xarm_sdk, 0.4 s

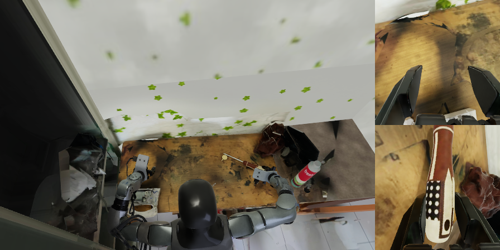R 297 -367 35, 69 10 -72, 70 -34 63, 30. L 326 207 136, 69 -25 -68, -34 -94 0, 57. Camera -133 46 1145, 56 -4 -83, -9 -100 -1
right.set_servo_cartesian([297.2, -366.8, 35.4, 138.8, -17.4, 79.1])
right.set_gripper_position(310)
left.set_servo_cartesian([325.6, 206.8, 135.7, 179.9, -47.1, -19.6])
left.set_gripper_position(594)

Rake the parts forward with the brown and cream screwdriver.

right.set_servo_cartesian([275.3, -356.4, 33.2, 139.4, -17.3, 85.2])
right.set_gripper_position(0)
left.set_servo_cartesian([325.6, 206.7, 135.8, 179.9, -47.2, -19.6])
